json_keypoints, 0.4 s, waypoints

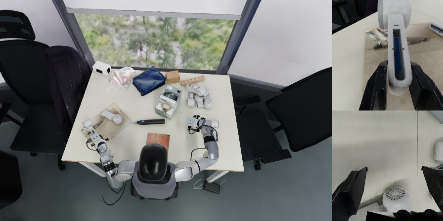R 363 -218 75, 44 31 -84, 90 -8 44, 70. L 234 405 57, 68 60 -42, 67 -74 1, 20. Camera -177 -44 1176, 49 1 -87, 6 -100 2
{"right": {"points": [310.2, -255.0, 176.3, 322.3, -214.7, 55.2, 403.4, -221.8, 94.8]}, "left": {"points": [152.8, 332.9, 108.1, 247.7, 390.0, 57.5, 220.7, 420.0, 56.9]}}

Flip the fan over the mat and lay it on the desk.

{"right": {"points": [264.5, -196.7, 161.4, 309.6, -93.3, 100.0, 377.4, -138.7, 141.4]}, "left": {"points": [130.6, 296.8, 146.1, 245.2, 293.7, 109.2, 241.5, 311.9, 101.7]}}
